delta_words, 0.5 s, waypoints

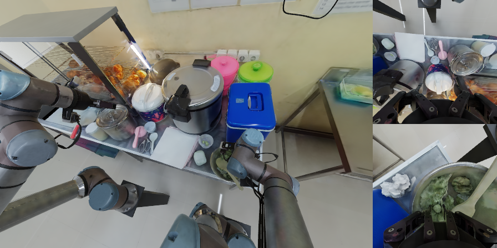R 169 788 222, -10 100 2, -79 -6 -60, 31. L -447 415 396, 13 87 48, -97 0 26, 88. Camera 847, -12 84 53, 99 14 0

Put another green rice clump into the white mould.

R left 1 down 1 near 1 tipnear 1 close 9
